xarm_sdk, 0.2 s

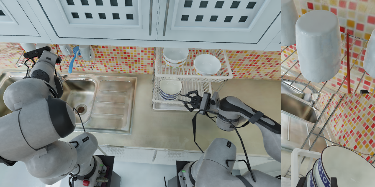R 416 -222 209, 41 87 -28, 83 -23 52, 29. L 519 583 390, 74 43 -51, 50 -87 -2, 88. Camera -114 -17 1105, 52 5 -85, 7 -100 -2
right.set_servo_cartesian([415.8, -222.1, 209.4, 118.4, -54.0, 130.9])
right.set_gripper_position(282)
left.set_servo_cartesian([519.0, 582.9, 389.6, -178.2, -59.2, 28.3])
left.set_gripper_position(850)

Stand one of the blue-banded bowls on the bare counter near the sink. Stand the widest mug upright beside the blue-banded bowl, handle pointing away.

right.set_servo_cartesian([419.4, -207.8, 208.9, 114.3, -53.7, 134.3])
right.set_gripper_position(279)
left.set_servo_cartesian([532.8, 592.1, 392.2, -179.3, -61.0, 30.2])
